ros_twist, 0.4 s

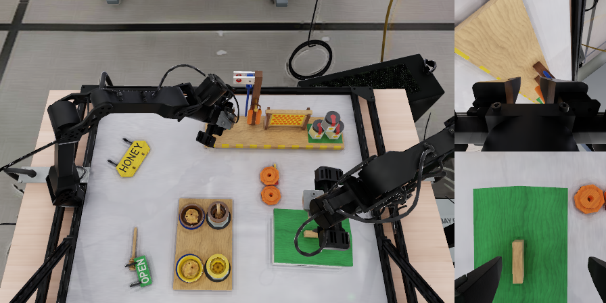R -103 -208 202, 2 26 -97, 100 -5 0, 67. L 217 -11 90, 22 -60 -77, 79 -35 50, 29. Camera -314 8 1000, 43 -1 -90, 0 -100 1

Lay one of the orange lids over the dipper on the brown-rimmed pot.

right_twist: {linear: {x: 0.000, y: 0.000, z: 0.000}, angular: {x: 0.00, y: 0.00, z: 0.00}}
right_gripper: {position: 0.068}
left_twist: {linear: {x: 0.048, y: -0.027, z: 0.024}, angular: {x: -0.77, y: 0.89, z: 0.37}}
left_gripper: {position: 0.028}
